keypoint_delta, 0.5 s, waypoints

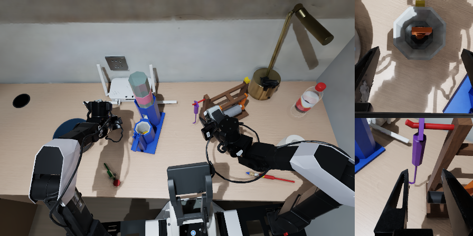R 70 671 357, -43 39 81, 87 -6 49, 32. L -317 761 383, -18 82 55, 95 0 31, 83. Camera 851, -4 88 46, 100 5 0

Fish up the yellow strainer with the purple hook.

R490506506493484504502489506 L500500500504500502496500499
